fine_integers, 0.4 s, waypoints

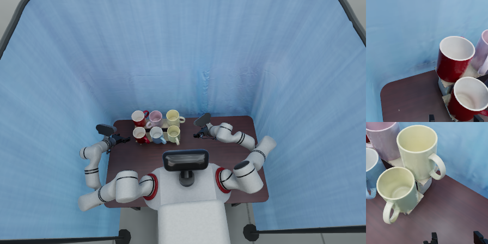R 361 -106 176, 41 29 -87, 59 -81 0, 58. L 355 353 202, 57 -23 -79, -37 -93 1, 62. Camera -191 22 1387, 46 -3 -89, -7 -100 -1
36133,-10573,17581,-27506,-8910,-7385,5788,35453,35294,20176,28031,-5399,9615,6197

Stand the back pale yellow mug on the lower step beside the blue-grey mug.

35410,-12721,17130,-27548,-8802,-7396,6249,35460,35285,20180,28028,-5402,9615,6277
